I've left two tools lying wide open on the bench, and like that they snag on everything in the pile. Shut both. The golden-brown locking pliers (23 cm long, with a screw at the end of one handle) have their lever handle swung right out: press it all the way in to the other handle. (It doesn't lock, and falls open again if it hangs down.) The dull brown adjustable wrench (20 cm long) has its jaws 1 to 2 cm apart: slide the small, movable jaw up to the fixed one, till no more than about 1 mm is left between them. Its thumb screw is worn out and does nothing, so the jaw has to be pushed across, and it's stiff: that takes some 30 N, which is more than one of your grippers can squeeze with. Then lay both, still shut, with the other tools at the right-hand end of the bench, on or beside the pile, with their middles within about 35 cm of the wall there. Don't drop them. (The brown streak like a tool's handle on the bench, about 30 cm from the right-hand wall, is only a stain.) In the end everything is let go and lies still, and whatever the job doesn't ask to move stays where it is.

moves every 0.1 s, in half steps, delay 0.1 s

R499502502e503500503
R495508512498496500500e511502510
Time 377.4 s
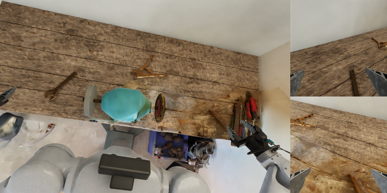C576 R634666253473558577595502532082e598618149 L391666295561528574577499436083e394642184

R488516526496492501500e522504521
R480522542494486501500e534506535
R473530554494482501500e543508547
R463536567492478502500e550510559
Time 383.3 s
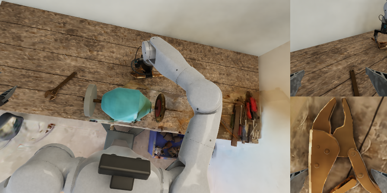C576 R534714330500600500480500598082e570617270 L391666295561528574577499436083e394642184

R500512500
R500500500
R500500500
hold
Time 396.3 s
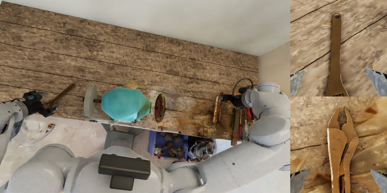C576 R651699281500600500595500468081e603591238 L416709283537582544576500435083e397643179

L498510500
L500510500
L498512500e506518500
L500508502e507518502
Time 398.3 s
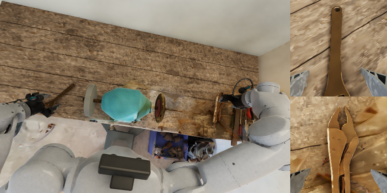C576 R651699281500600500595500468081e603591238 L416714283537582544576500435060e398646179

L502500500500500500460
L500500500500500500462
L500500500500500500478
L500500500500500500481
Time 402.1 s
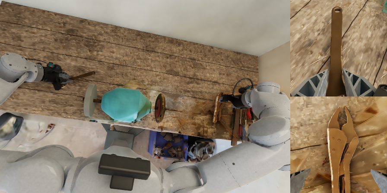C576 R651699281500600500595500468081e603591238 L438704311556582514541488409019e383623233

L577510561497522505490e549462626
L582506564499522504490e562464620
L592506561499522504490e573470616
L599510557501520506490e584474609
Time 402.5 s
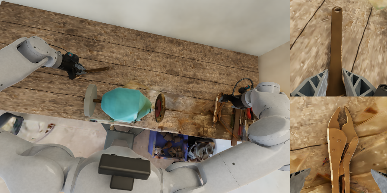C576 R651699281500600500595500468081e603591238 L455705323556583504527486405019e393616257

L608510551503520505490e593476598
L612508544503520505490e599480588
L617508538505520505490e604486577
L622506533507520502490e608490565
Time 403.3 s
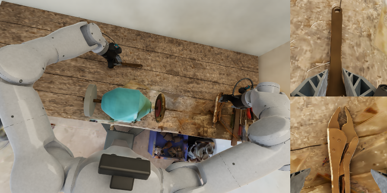C576 R651699281500600500595500468081e603591238 L502706337555583494501492400019e432610286

L611500497508516500490e586502515
L602500495508514498490e581502510
L591498493507512496490e571502504
L574500491506510499490e560502501
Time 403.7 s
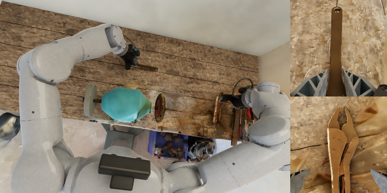C576 R651699281500600500595500468081e603591238 L524706336556582492490497401019e449610289

L560500491506508499490e548504500
L544498495504506499490e533502500
L524500498e520502499
L509500502e508502500
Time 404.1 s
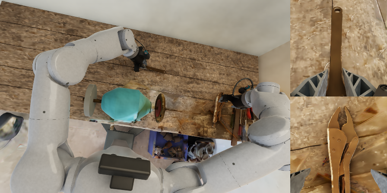C576 R651699281500600500595500468081e603591238 L535705334557582491485499401019e457611289

hold
L500500506
L501498506
L501498504
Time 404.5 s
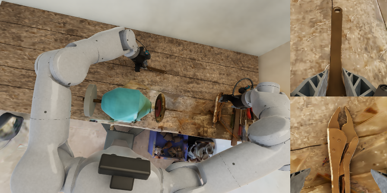C576 R651699281500600500595500468081e603591238 L536706334557582491485499401019e458611289

hold
hold
L500512502502502500490
L500522502
L500526500
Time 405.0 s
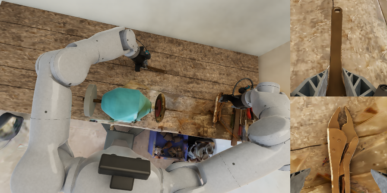C576 R651699281500600500595500468081e603591238 L536707334557582491484500401019e459612289

L498522500
L499518502e518500497
L498516500e520496497
L496510501
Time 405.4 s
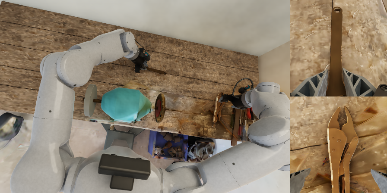C576 R651699281500600500595500468081e603591238 L537711334557581491484500401019e460614289

L497508503
L499508504
L499512502
L498512500
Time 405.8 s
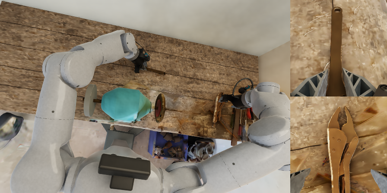C576 R651699281500600500595500468081e603591238 L536712334557582491484500401019e462614289

L498508500e514496498
L498504500e514492497
L496502501
hold
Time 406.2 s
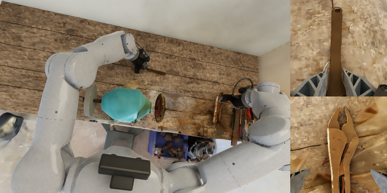C576 R651699281500600500595500468081e603591238 L537713334557582491484500401019e464614289

hold
hold
L498502500502500500518
L500502500502500500518
L498502500500500500515
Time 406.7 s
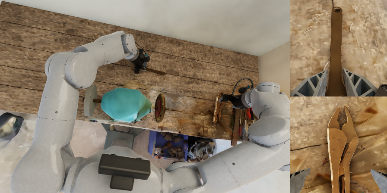C576 R651699281500600500595500468081e603591238 L537713334557582492484501401027e464614289

L498502500
hold
hold
hold
L500482500500500500540
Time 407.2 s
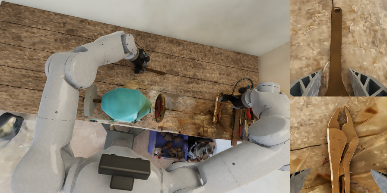C576 R651699281500600500595500468081e603591238 L536713334557582492484501401036e464614289

L500464500500500500540
L473468509500494492533
L453484510498492484514
L445498510497490486505
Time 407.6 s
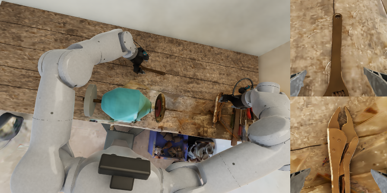C576 R651699281500600500595500468081e603591238 L533709335560579493486501401079e460610289

L469498506498494492500e484490500
L478498504498494492500e493490498
L476498504500496494500
L472500505500496494500
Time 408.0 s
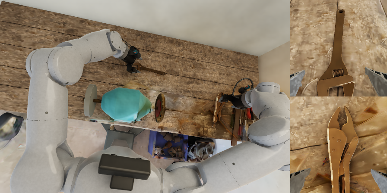C576 R651699281500600500595500468081e603591238 L527709336566575494491501400081e454609289

L479498505499496494500
L483498504
L486498502499498496500
L490498502
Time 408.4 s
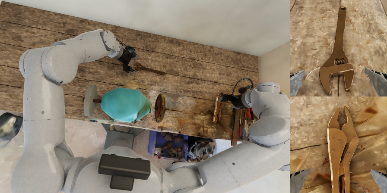C576 R651699281500600500595500468081e603591238 L522708337569573496493501400081e451609289

L490500502499498496500e504494499
L490498502e506494499
L488500501500498500500
L494498501
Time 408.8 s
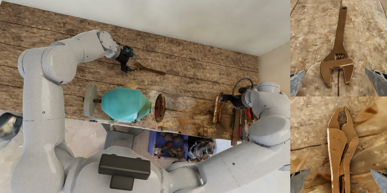C576 R651699281500600500595500468081e603591238 L520709337570571496494500400081e451609289

hold
hold
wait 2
R497500511502494500500e499500502
R482500544506480499500e493502514
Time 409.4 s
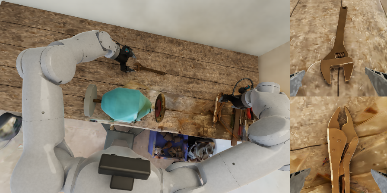C576 R651699281500600500595500468081e603591238 L520708337570571497495500400081e450609289

R457504591514462497500e483508529
R425508633520446497500e474512542
R385514655523430500500e468518552
R340520667524418504500e460526560
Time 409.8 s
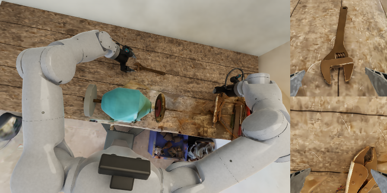C576 R640700301501599512600499499081e599593244 L520708337570571497495500400081e450609289

R297526659525410510500e454532563
R259528638525404516500e450538562
R237530602522404521500e447542559
R228528565519406524500e446546555
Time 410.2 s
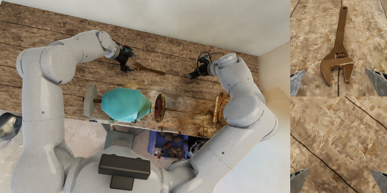C576 R599703332480595525580501560081e591599255 L520708337570571497495500400081e450609289

R239524529517412527500e448546548
R265518502515424527500e452544539
R306514484510436522500e460538531
R354508477506452517500e469532522
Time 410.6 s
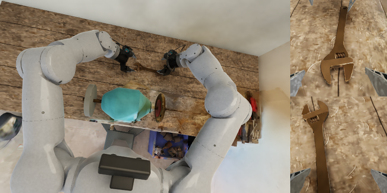C576 R550707337451586516532501595081e581607264 L520708337570571497495500400081e450609289

R414504485505472511500e481520513
R467502492501490506500e493508504
R493502498
hold
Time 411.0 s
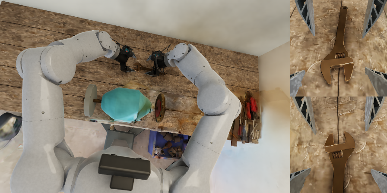C576 R535707335443582509515500599081e578610266 L520708337570571497495500400081e450609289

hold
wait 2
R501504498500502500468
R501510498500504500468
R503512497500504498480
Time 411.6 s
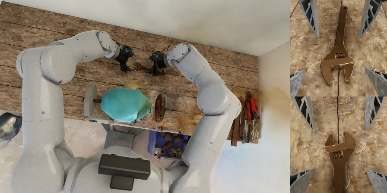C576 R534708335443582509515500599062e578610266 L520708337570571497495500400081e450609289

R505512497500504498500
R505508497
R506508499
R504510501
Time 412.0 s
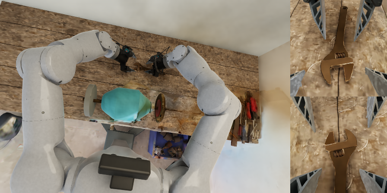C576 R535710334444582510517500599051e578611266 L520708337570571497495500400081e450609289

R502512501
R502510500
R500510500
R500510500
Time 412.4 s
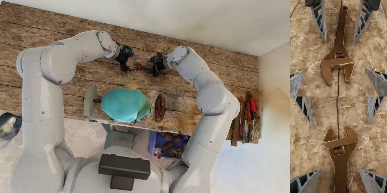C576 R535711334444582510518500598051e578612267 L520708337570571497495500400081e450609289

R500512500
R502512501
R502512501
R502510500
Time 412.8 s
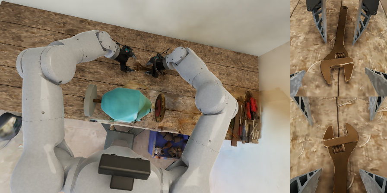C576 R535713334444582510518500598051e578613267 L520708337570571497495500400081e450609289

R500506498500502500460
R500502500500502500460
R501500498498500500463
R502500500500500500482
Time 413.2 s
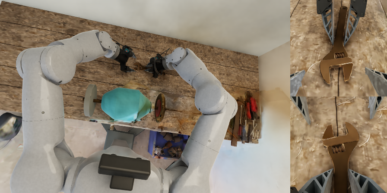C576 R535714334444582511518500598019e577614267 L520708337570571497495500400081e450609289

R502502500500500500482
R502502500500500500482
hold
hold
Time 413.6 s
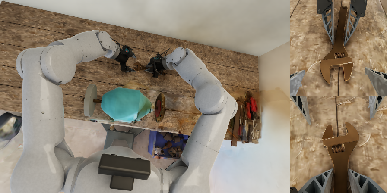C576 R535714334444582511518500598019e577614267 L520708337570571497495500400081e450609289

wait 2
L505500503
L507502504500502498500
L509504504
L509504502
L509506502
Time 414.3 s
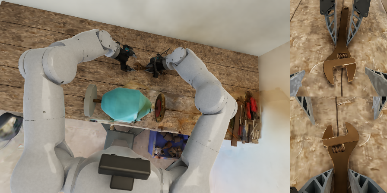C576 R535714334443582511518500598019e578614267 L520708339571570496495500400081e451610289

L506510500
L506512499e521506501
L506510499e521504501
L501512498
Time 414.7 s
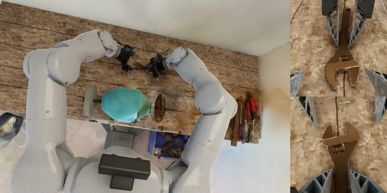C576 R535714334443582511518500598019e578614267 L522710339571570496495500400081e453612289

L500512498
L501514496
L501510496
L501508498
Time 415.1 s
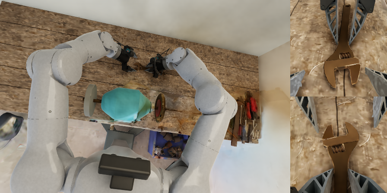C576 R535714334443582511518500598019e578614267 L522711339571570496495500400081e454613289

L500510500
L500510498e516506500
L501512498e518506499
L499514496
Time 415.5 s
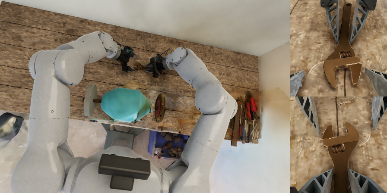C576 R535714334443582511518500598019e578614267 L522713339571570496495500400081e455614289

L501510498
L501510498
L501512498
L500500500
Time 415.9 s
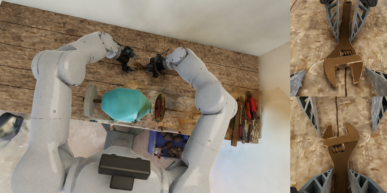C576 R535714334443582511518500598019e578614267 L522714340571570496494500400082e456614289

hold
hold
hold
L501500498
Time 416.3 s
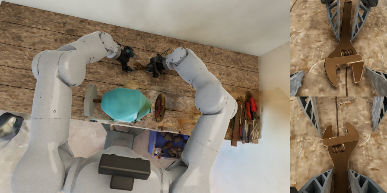C576 R535714334443582511518500598019e578614267 L522714340571570496495500400083e456614289

L501496498
L500496500500500500460
L500498502501500498460
L501500504502500500460
R497500495 L498500515502498500460
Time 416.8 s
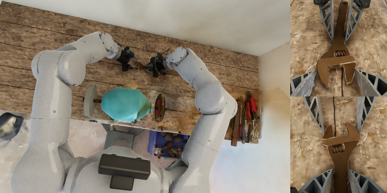C576 R536714335444582512519499598019e578614267 L522713338571570495493500400048e456614289

R494500493 L498502517502498500460
R497500497 L500502516500498500467e515510500
L502502516500498500473e516512500
R495500497 L503504520502498501473
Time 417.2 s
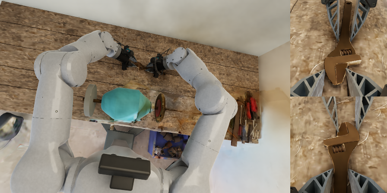C576 R536714335444582511519499598019e578614267 L522713340572570495493499400027e457616289

R495500495 L500502516502498501473
R492500494 L499502519
R492500494 L499504521
R492500492 L500504523
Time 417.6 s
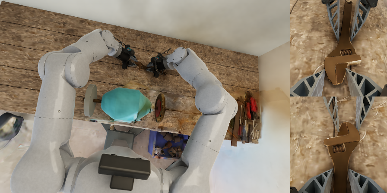C576 R536714336444582512520498598019e578614267 L523713341571570493492499400027e459617289

R491500490 L498504523
R489500488 L497504521
R489502488 L497504519
R489502488 L496504516
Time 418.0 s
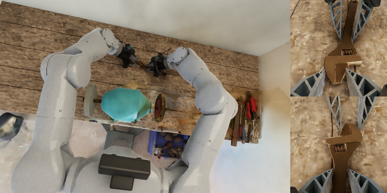C576 R537714336445582513520498598019e578614267 L523713343571570493492499400026e459619289

R488502486 L496504516504494499490
R488502486 L496502516504494501490
R488502486 L496502516e506500500
R488502486 L496502516
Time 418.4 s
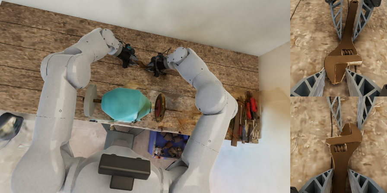C576 R537714336445582513520498598019e578614267 L523713343572570494492499400026e459619289

R488502486 L495504514
R488502486 L495504514
R488502486 L495504514
R488500486 L494502508502496500540
R486500487 L494500500502496500540
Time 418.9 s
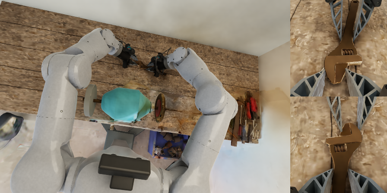C576 R537714336445582513520498598019e578614267 L523713343572570494493499400029e460619289

R488498486 L494498491502498501540
R494496500 L496496483500500502530
R497496503 L493484489500500500516
R499496502 L489476497500500500507
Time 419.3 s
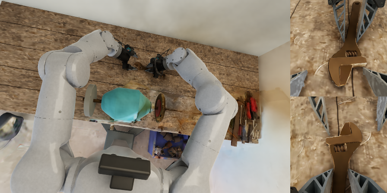C576 R535714334444582510518500598019e578614267 L522713341571570496494500400078e459615289

R499496502 L484470502
R499496504 L488474501
R501480504 L481458499
R501462504 L472440497
